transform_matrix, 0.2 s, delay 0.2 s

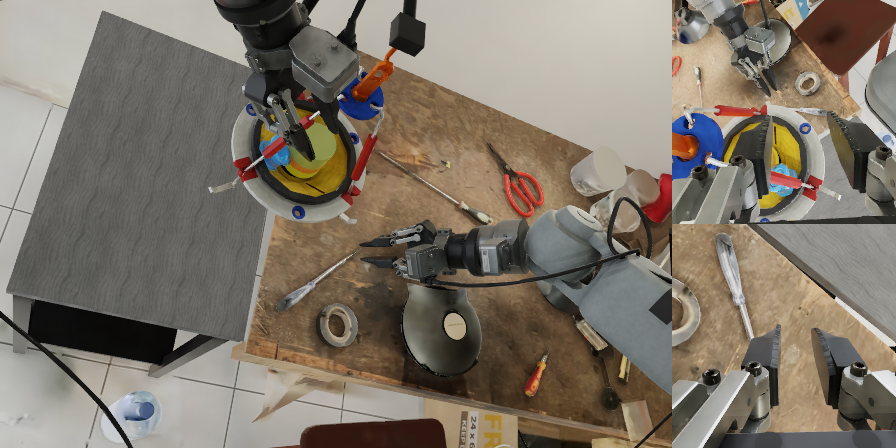R 431 -173 134, 11 53 -84, 80 45 39, 23. L 407 43 426, -12 -66 -74, -86 44 -25, 35. Camera 82 235 926, 40 -37 -84, 11 -89 44
right matrix: -0.588 0.801 0.114 0.431 0.718 0.452 0.529 -0.173 0.373 0.393 -0.841 0.134; gripper: 0.023
left matrix: -0.493 -0.861 -0.125 0.407 -0.610 0.445 -0.656 0.043 0.620 -0.247 -0.744 0.426; gripper: 0.035

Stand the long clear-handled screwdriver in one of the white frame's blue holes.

right matrix: -0.439 0.895 0.079 0.462 0.670 0.267 0.692 -0.188 0.598 0.357 -0.717 0.185; gripper: 0.024
left matrix: -0.718 -0.683 -0.131 0.378 -0.513 0.647 -0.564 0.021 0.470 -0.338 -0.815 0.379; gripper: 0.036
